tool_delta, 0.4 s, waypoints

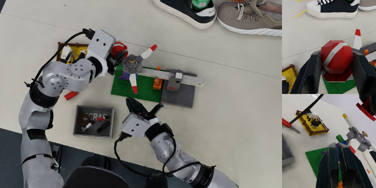R -31 782 220, -58 19 79, 60 -56 57, 3. L -63 729 349, 50 53 68, 82 -3 -57, 36. Camera 947, 0 96 29, 100 0 0

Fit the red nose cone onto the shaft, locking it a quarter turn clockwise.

R500499500500500501500 L503534506494501509490
